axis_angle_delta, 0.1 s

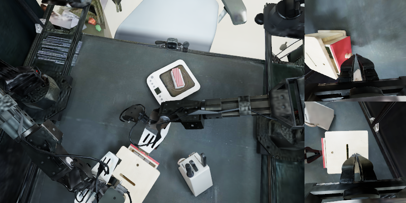R 269 -96 121, 21 46 -86, 91 -42 0, 0. L 130 -16 53, 33 -14 -93, -85 38 -36, 0. Camera 178 -6 745, -29 -4 -96, -16 99 0

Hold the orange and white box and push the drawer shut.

right position: -0.1 -0.3 -0.5; rotation: -0.86 0.50 -0.14 1.1
left position: 1.4 -0.5 0.3; rotation: -0.51 -0.23 0.83 0.5
